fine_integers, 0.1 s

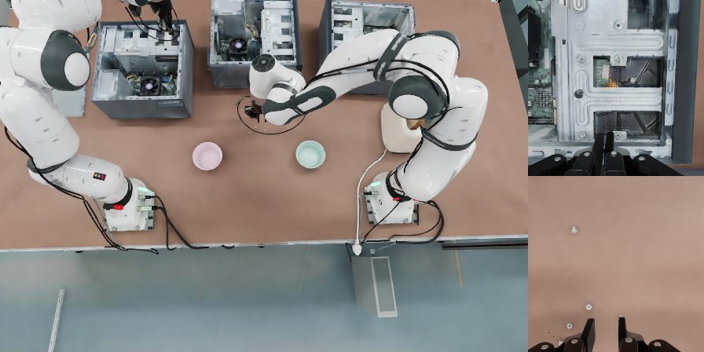R 296 -15 70, -2 0 -100, 0 -100 0, 26. L 618 336 203, 2 3 -100, 100 1 2, 6. Camera -237 2 1144, 26 -2 -97, -3 -100 1
29584,-1540,6986,-31404,-24,341,2554,61764,33619,20294,-22092,-22246,-589,610

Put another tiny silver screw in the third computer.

29750,873,4319,-31478,27,-9,2557,63001,33526,18122,-22150,-22263,53,10
